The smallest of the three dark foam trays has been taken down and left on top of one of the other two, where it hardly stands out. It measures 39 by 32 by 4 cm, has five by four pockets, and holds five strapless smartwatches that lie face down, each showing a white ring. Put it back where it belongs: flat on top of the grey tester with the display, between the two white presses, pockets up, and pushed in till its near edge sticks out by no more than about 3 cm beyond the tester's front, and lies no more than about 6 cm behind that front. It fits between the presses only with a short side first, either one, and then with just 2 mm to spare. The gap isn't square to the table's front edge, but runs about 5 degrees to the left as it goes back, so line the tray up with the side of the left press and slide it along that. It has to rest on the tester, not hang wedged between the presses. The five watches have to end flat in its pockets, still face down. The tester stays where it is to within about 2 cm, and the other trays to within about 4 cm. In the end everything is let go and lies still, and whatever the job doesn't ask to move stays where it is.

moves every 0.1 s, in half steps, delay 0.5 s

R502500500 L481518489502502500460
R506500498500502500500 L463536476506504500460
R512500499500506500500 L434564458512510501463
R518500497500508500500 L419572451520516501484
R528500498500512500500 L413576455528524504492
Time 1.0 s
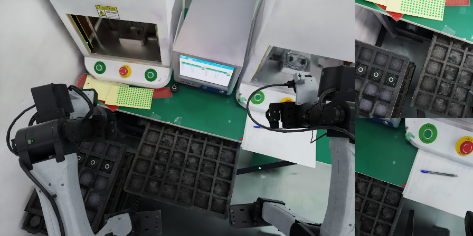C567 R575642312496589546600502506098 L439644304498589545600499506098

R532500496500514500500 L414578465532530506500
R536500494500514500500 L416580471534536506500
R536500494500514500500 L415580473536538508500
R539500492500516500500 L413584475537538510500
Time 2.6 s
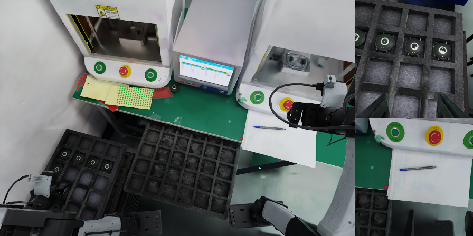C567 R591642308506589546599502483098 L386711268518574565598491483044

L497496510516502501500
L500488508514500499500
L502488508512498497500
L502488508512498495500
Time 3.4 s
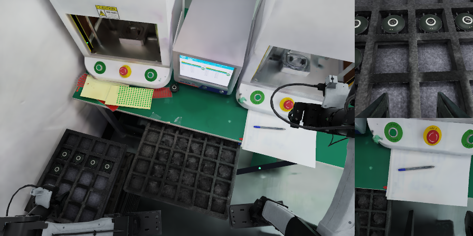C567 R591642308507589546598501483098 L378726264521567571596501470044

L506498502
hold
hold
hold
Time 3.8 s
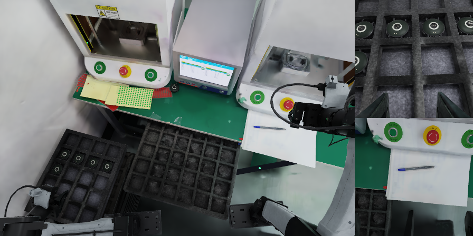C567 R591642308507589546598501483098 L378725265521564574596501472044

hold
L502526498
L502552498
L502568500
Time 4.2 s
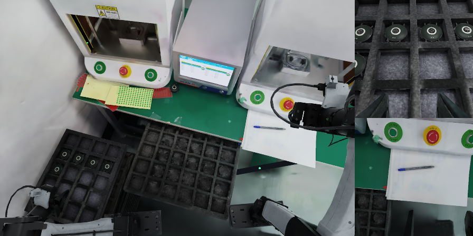C567 R591642308507589546598501483098 L379724266522562575596500472044

L500568500
L496552500498498508500
L496542502498498508500
L498536504498498508500
L498534506
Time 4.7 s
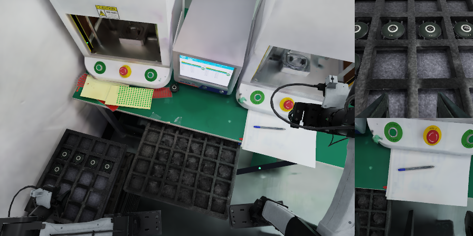C567 R591642308507589545598501483098 L380730266524561575596497472044

L502530508
L500524506
L502522508
L503522512
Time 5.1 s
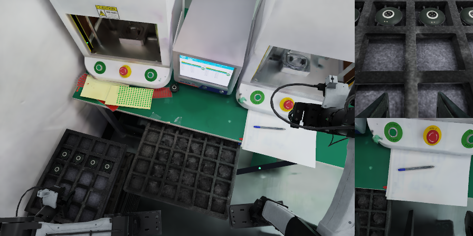C567 R591642308507589545598501483098 L380736266522562575596499473044

L505522514
L505518514
L505512512
L504508508
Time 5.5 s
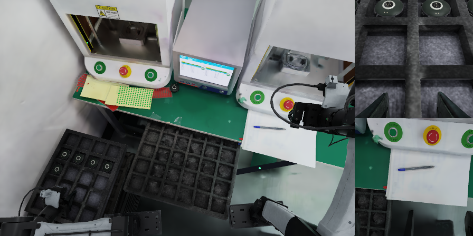C567 R591642308507589545598501483098 L379739266521563575596500474044

L506508508
L506508508
L506508508
L504506506
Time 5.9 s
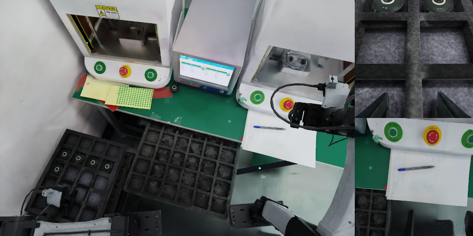C567 R591642308507589545598501483098 L379741267520563575597500474044

L504506504
L504504500
L502504498
L502502496
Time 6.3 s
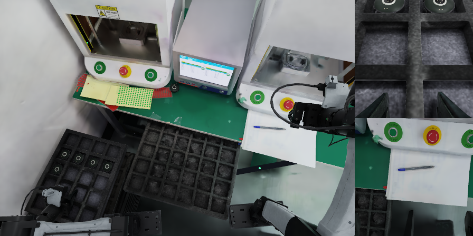C567 R591642308507589545598501483098 L379742267520562576597500474044

L502502496
L502502496
L502502496
L502502496
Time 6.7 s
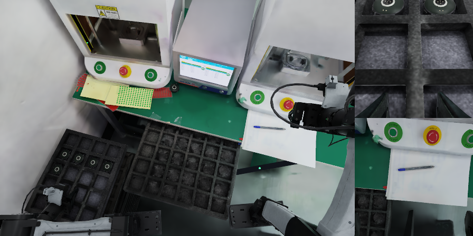C567 R591642308507589545598501483098 L380742268520562576597501474044

L502502496
L502502498
L502502498
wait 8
L502502498500500498460
L502502498500500498460
L502500498500500498477
L496500500500500500487
L496500500500500500487
L496500500500500500487
hold
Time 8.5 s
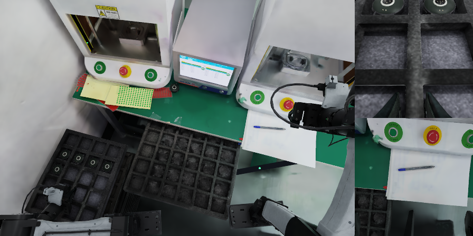C567 R591642308507589546599502483098 L380742268521563575596500473014

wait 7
L498486500506500498490
L500470500512500495490
L502454504512500495490
L503436510512500495490
L505404524512496493490
L504372534512494493490
L505342556514492495490
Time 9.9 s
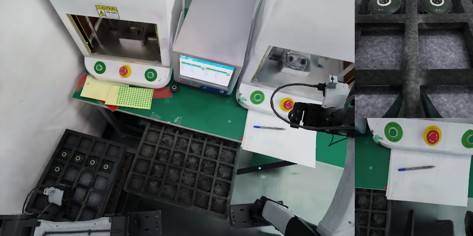C567 R591642308507589546599502483098 L380742268521563575596500473014

L495364556518492499490
L498358568520492499490
L507356579522490495490
L508376569522490495490
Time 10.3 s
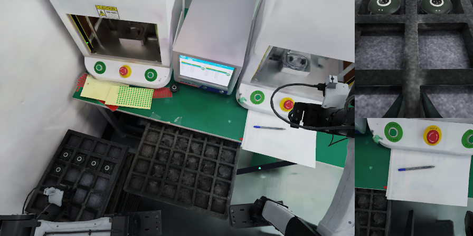C567 R591642308507589546599502483098 L383738267524565572596496472014

L511360581524492499490
L523356587526488498490
L520374575526490498490
L527364586528490502490
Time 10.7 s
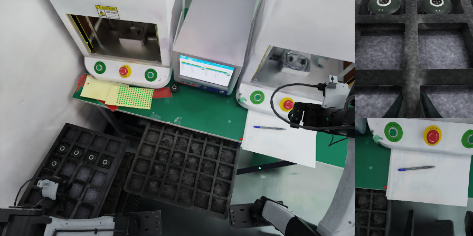C567 R591642308507589546599502483098 L384724273524567570596495472014

L537362588528488502490
L530380574530490502490
L539370582530492506490
L549372581530490506490
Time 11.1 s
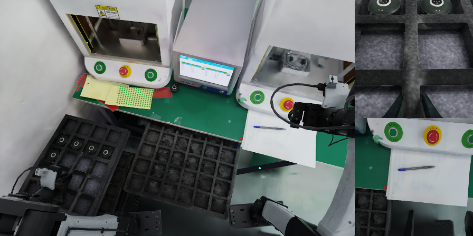C567 R591642308507589546599502483098 L389712281524569569596494473014

L573362584528488506490
L552378573530494508490
L538390562530492508490
L533404556528490506490
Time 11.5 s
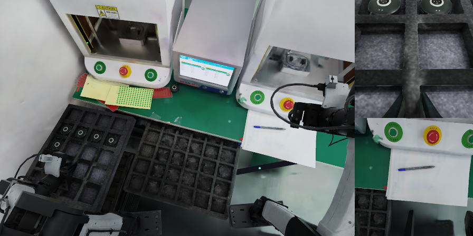C567 R591642308507589546599502483098 L397701289523569569597492476014

L547402555528492508490
L537400556531498512490
L535396556533498514490
L537398554531496514490
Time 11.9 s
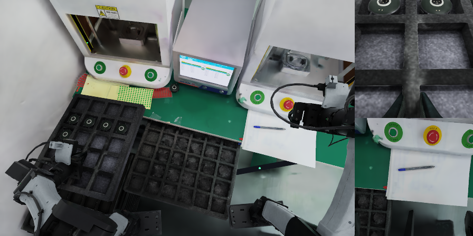C567 R591642308507589546599502483098 L410691296520569569598492480014

L553396555529496516490
L539400552533500516490
L539398550533498514490
L543400549533496514490
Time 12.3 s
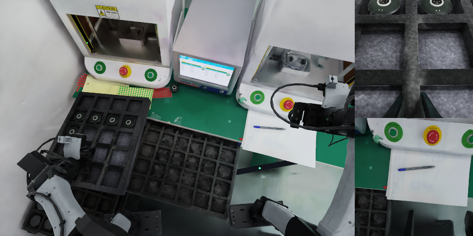C567 R591642308507589545599502483098 L419687298518571568598489485014

L557394551533494516490
L543398549535498514490
L541394547537494512490
L543396545535492510490
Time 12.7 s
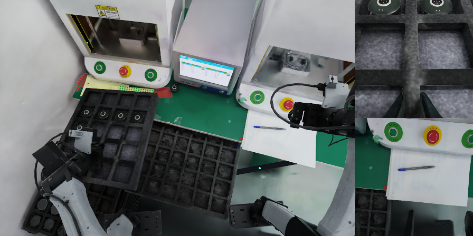C567 R591642308507589546599502483098 L429682301516572567599490487014

L559388546535492512490
L545390547539496510490
L541382547542492508490
L545374549544488509490
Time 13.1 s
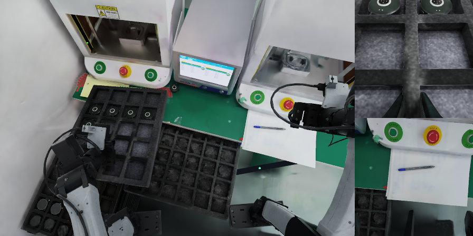C567 R591642308507589545599502483098 L439679302513574566599493489014

L563360552548490509490
L547358555552492505490
L513364557552490499490
L495374554552488497490
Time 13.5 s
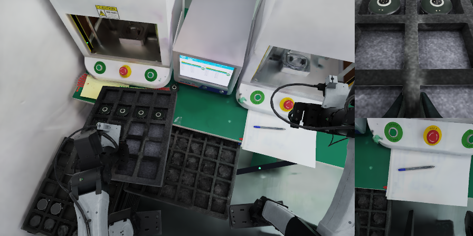C567 R591642308507589545599502483098 L449678302511577563599495489014

L521370551550490499490
L555360551550494499490
L553360553552496497490
L531368556553494491490
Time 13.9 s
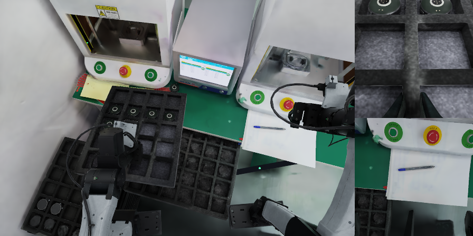C567 R591642308507589545599502483098 L459676302508578562599499488014

L531374552549488491490
L529376550549488493490
L559368550549494491490
L545372549549494487490
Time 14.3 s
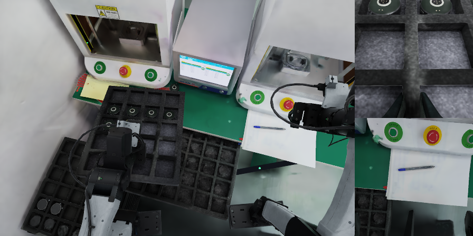C567 R591642308507589545599502483098 L465673301505578562599504488014

L555368547549490485490
L566366544547488485490
L554374543545488485490
L542378543545490481490
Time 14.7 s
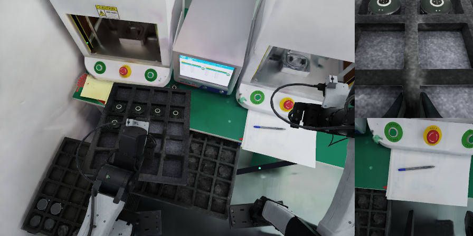C567 R591642308507589545599502483098 L469671302502578563599506490014

L544380539543488481490
L564376536541488482490
L590368535541492480490
L568376536541492476490
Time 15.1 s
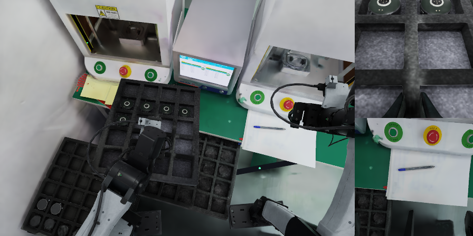C567 R591642308507589545599502483098 L479666302501576565599509487014

L532390536539486476490
L534392532537486476490
L558384533537488478490
L570382534537492476490
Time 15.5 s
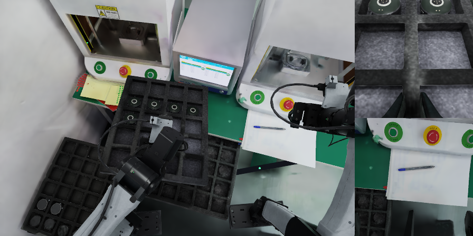C567 R591642308507589545599502483098 L487663302500575566599511487014

L578380541538496474490
L564386544536494474490
L548392543535492476490
L541396549533494476490
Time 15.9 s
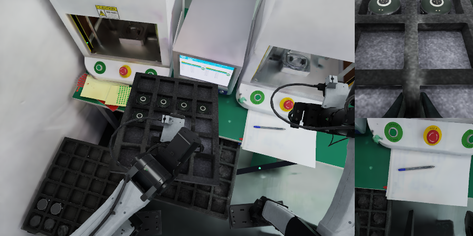C567 R591642308507589545599502483098 L492660302499575567599512489014

L535398552533494476490
L535398558533494476490
L529400552533496476490
L523402551533496476490
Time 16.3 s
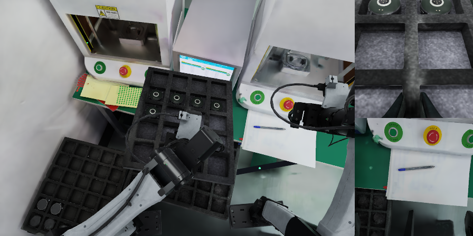C567 R591642308507589545599502483098 L503656303502573568598511486014

L519402553534494474490
L521402555534494474490
L523402555534496474490
L525402556534496472490
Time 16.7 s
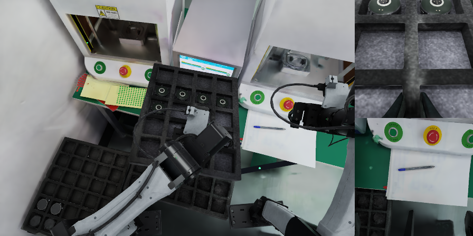C567 R591642308507589545599502483098 L507655306502574568598511485014

L527400556534498472490
L527400552536498470490
L529400546536498470490
L528400542534498470490
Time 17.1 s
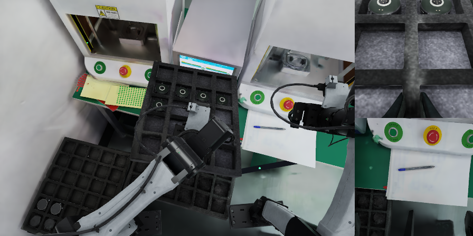C567 R591642308507589545599502483098 L506656308500574567598513486014

L526402540534498470490
L526402540534498470490
L526402538534498470490
L524406535532498472490
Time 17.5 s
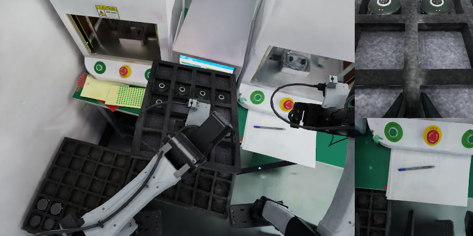C567 R591642308507589545599502483098 L506656311499574568598514487014

L520422529527498476490
L513442521523498481490
L513452519519496481490
L513458519519496483490
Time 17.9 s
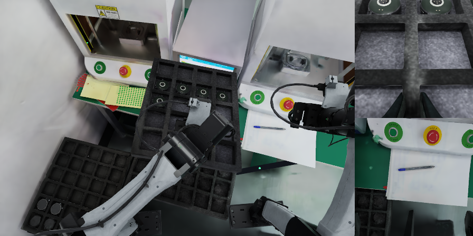C567 R591642308507589545599502483098 L507653312501572569598512487014

L515466521517496485490
L515470521515496485490
L515472519515496485490
L515472519515496485490
